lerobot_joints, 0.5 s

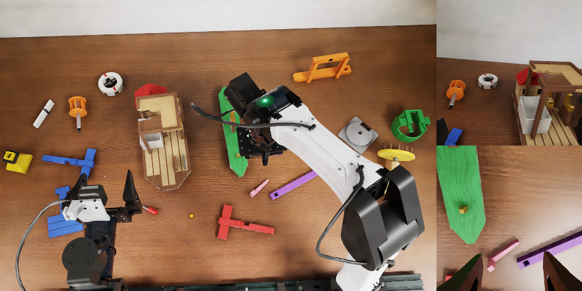R joints 31 108 87 -66 9 27, 326 -86 128, 10 -11 -99, 6 -99 12, 43. L joints 3 1 1 -4 3 -5, 246 251 196, 100 0 -8, 1 -100 9, 95. Camera 19 32 914, 37 -2 -93, -4 -100 0
{"right_j1.pos": 30.6, "right_j2.pos": 107.9, "right_j3.pos": 86.6, "right_j4.pos": -66.0, "right_j5.pos": 8.6, "right_j6.pos": 27.2, "right_grip.pos": 45, "left_j1.pos": 2.8, "left_j2.pos": 1.5, "left_j3.pos": 1.1, "left_j4.pos": -3.8, "left_j5.pos": 2.9, "left_j6.pos": -5.1, "left_grip.pos": 100}

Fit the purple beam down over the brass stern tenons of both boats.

{"right_j1.pos": 35.2, "right_j2.pos": 108.4, "right_j3.pos": 75.8, "right_j4.pos": -61.6, "right_j5.pos": 19.9, "right_j6.pos": 56.4, "right_grip.pos": 44, "left_j1.pos": 2.8, "left_j2.pos": 1.5, "left_j3.pos": 1.1, "left_j4.pos": -3.8, "left_j5.pos": 2.9, "left_j6.pos": -5.1, "left_grip.pos": 100}
